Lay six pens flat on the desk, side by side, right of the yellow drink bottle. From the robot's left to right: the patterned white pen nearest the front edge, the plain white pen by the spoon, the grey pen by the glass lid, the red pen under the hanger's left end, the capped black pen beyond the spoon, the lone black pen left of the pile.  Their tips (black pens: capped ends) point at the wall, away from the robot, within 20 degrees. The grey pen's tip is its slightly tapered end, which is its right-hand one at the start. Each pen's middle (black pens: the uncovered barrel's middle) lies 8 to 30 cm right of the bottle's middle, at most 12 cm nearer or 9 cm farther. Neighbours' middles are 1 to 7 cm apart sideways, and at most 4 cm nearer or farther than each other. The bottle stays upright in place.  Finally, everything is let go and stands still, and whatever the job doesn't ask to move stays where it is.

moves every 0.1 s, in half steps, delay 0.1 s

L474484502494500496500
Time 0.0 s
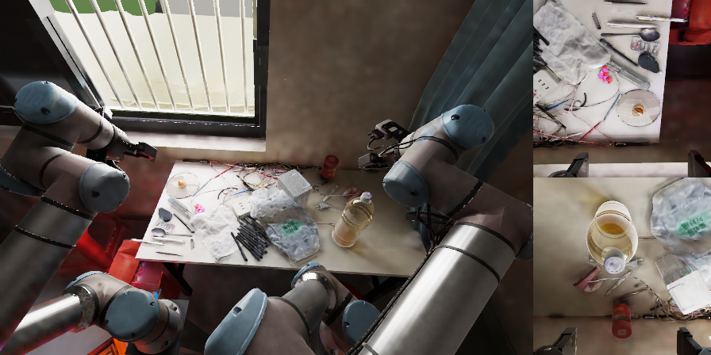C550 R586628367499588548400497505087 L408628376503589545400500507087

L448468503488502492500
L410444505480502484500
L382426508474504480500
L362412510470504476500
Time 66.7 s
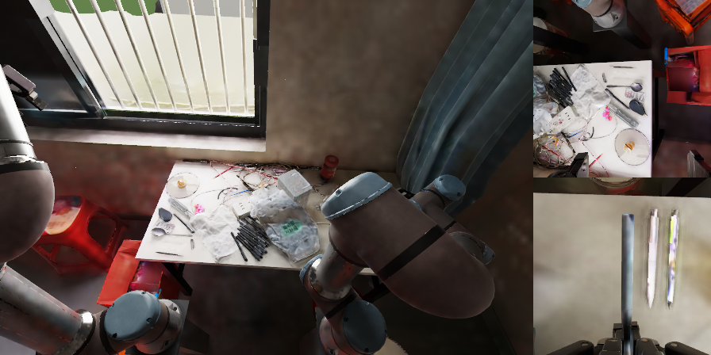C550 R636709361501599514400500506008 L353594380534594503406534505087

R479626462
R482590470
R486556480
R492532488
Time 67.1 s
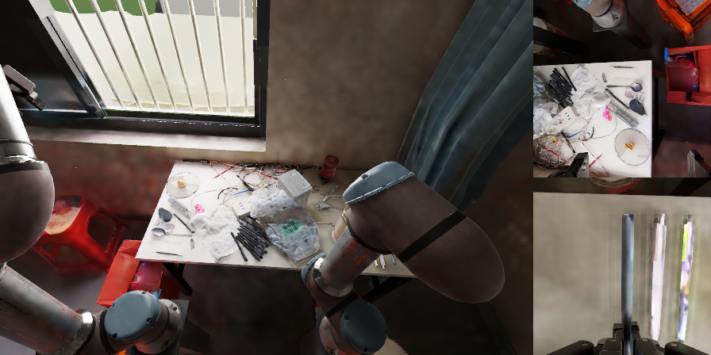C550 R634725356501599514400500506008 L353594380534594503406534505087

R496516494
R498508498
R500504500
hold
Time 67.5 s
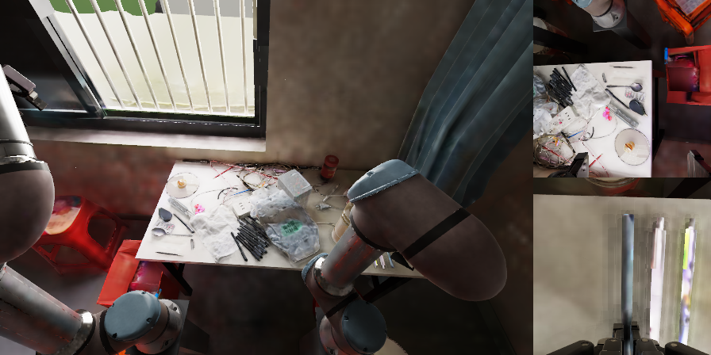C550 R633728355501599514400500506008 L353594380534594503406534505087

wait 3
R500510500
R500520500
R500522500
R500520500
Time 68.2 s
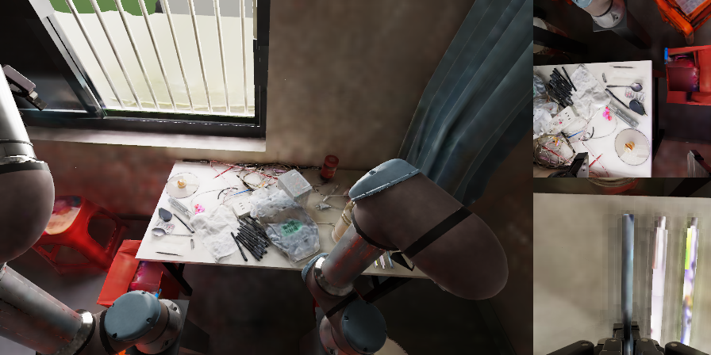C550 R633729355501599514400500506008 L353594380534594503406534505087

R500514500500500500514
R500508500500500500506
R498504500500500500506
R498502500500500500506
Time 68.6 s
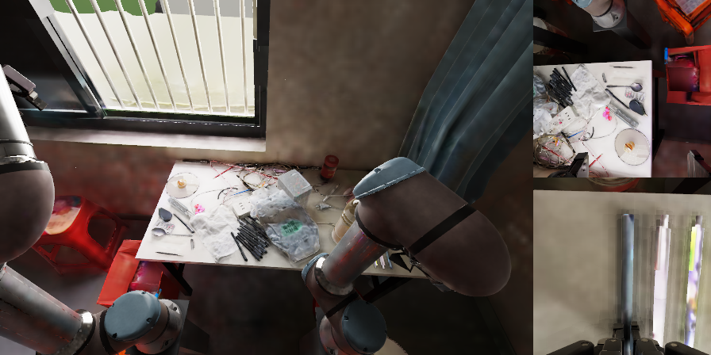C550 R633731355501599514400500506011 L353594380534594503406534505087

hold
hold
hold
hold
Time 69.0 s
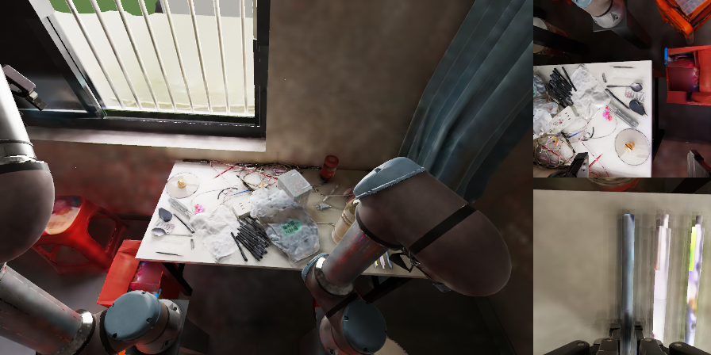C550 R633731355501599514400500506014 L353594380534594503406534505087

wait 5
R502478500
R502458500
R502422500
R504392500
R502360500
R500336500
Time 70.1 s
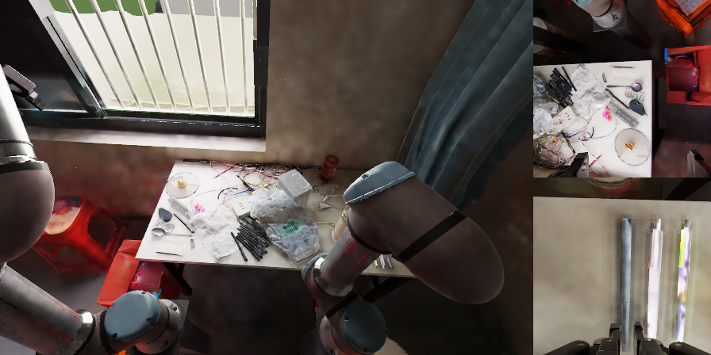C550 R633724355501599514400500506014 L353594380534594503406534505087

R496320498
R494356498
R490352496
R478348494
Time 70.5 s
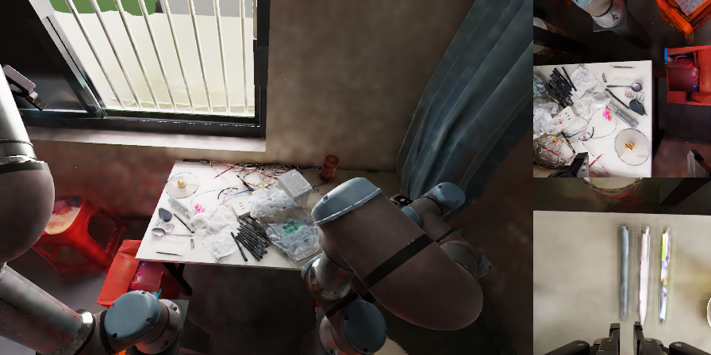C550 R632705355501599514400500506014 L353594380534594503406534505087

R468334493
R452326489
R458364491
R448364487
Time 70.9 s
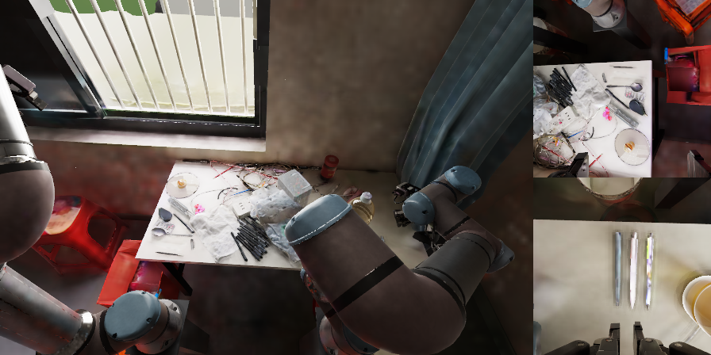C550 R629686354501599514400500506014 L353594380534594503406534505087

R432366483
R416356481
R396354476
R416386479
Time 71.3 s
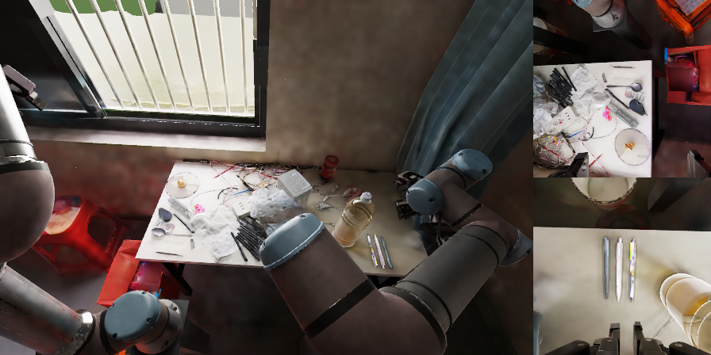C550 R621670353501599514400500506014 L353594380534594503406534505087

R406390478
R394396474
R378392472
R361388468
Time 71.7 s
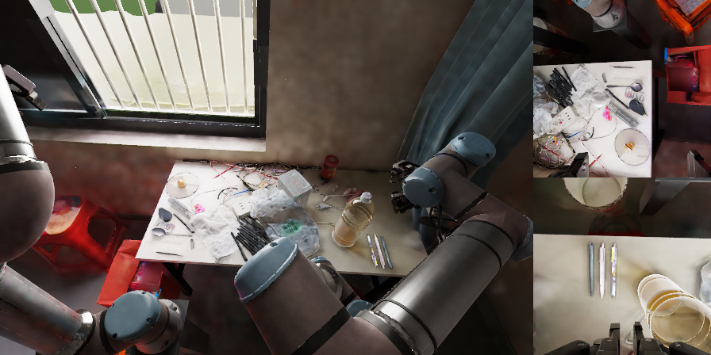C550 R610657350501599514400500506014 L353594380534594503406534505087

R390414474
R384414472
R379412470
R365404468
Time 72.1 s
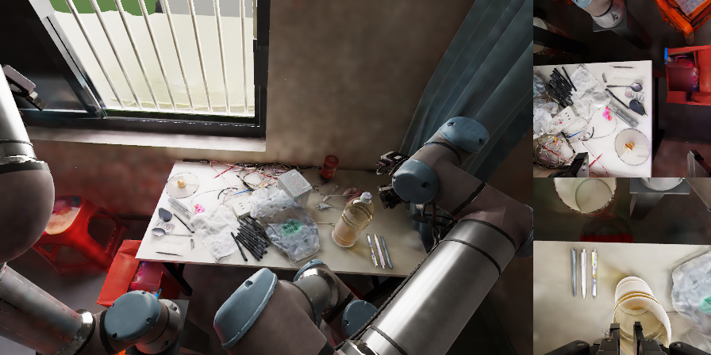C550 R595645347501599514400500506014 L353594380534594503406534505087

R355396464
R386418472
R383416470
R379414468
